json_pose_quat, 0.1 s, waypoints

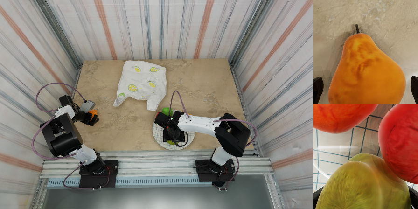R 138 -91 40, -1 -1 -100, 0 -100 1, 70. L 290 399 36, 37 -17 -91, -42 -91 0, 94. Camera -169 -7 965, 50 0 -87, -1 -100 -1
{"right": {"position": [0.138, -0.091, 0.040], "rotation": [0.007, 1.000, 0.002, -0.006], "gripper": 0.070}, "left": {"position": [0.290, 0.399, 0.036], "rotation": [0.046, 0.954, -0.212, 0.205], "gripper": 0.094}}

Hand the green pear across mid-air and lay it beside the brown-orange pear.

{"right": {"position": [0.138, -0.091, 0.063], "rotation": [0.001, 1.000, 0.000, -0.010], "gripper": 0.057}, "left": {"position": [0.286, 0.398, 0.099], "rotation": [0.046, 0.954, -0.214, 0.207], "gripper": 0.095}}
